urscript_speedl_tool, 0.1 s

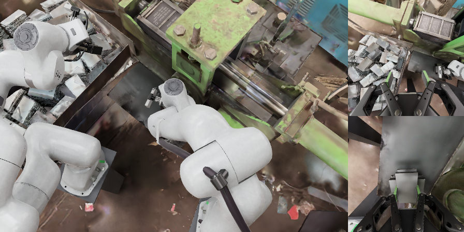R 2 1331 401, 0 100 0, 36 0 93, 54. L -301 990 558, 19 88 44, 94 -3 -35, 88. Camera 1379, 0 96 29, 100 0 0

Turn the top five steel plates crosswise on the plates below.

speedl(in_tool([0.000, 0.000, 0.000, 0.00, 0.00, 0.00]), a=5) # right
rq_move(195) # right
speedl(in_tool([0.000, 0.000, 0.000, 0.00, 0.00, 0.00]), a=5) # left
rq_move(0) # left
